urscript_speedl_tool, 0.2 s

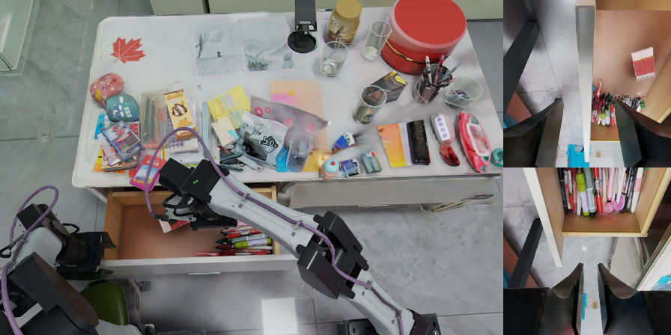R -48 834 217, 0 100 0, -3 0 100, 15. L -355 905 134, 0 100 1, -3 -1 100, 55. Camera 1362, 0 92 39, 100 0 0

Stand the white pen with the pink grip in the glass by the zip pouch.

speedl(in_tool([0.000, 0.000, 0.000, 0.00, 0.00, 0.00]), a=5) # right
rq_move(212) # right
speedl(in_tool([0.000, 0.000, 0.000, 0.00, 0.00, 0.00]), a=5) # left
rq_move(94) # left
